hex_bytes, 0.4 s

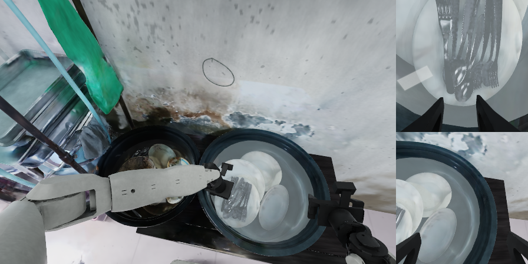R 403 624 184, 21 62 76, 98 -17 -13, 89. L 115 835 267, 37 93 -2, 84 -34 -43, 35. Base. Head 8 55. Camera 1723, 0 82 58, 100 0 0

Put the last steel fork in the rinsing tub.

8008008008008008000257AB8413B17DD7F08029BE800800800800800
